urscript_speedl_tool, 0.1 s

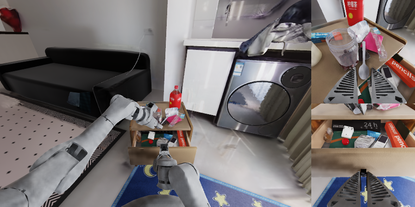R 40 659 474, 0 75 67, 100 0 -1, 16. L 20 554 663, 42 74 53, 78 0 -62, 40. Base. Camera 879, 0 50 87, 100 0 0

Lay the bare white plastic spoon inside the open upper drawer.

speedl(in_tool([0.000, 0.000, 0.000, 0.00, 0.00, 0.00]), a=5) # right
rq_move(244) # right
speedl(in_tool([-0.003, 0.002, 0.002, 0.00, 0.00, 0.00]), a=5) # left
rq_move(174) # left
set_base([0.000, 0.000, 0.00])
